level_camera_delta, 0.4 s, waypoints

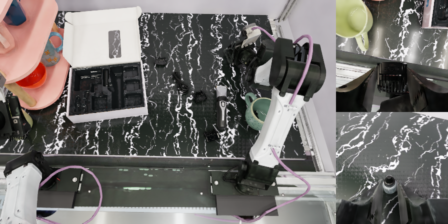R 260 686 631, -45 19 87, 89 4 45, 21. L -414 558 229, -9 82 56, 99 0 16, 46. Camera 724, 1 90 45, 100 -1 0

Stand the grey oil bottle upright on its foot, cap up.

R500486529508497501497 L500500500500500500454
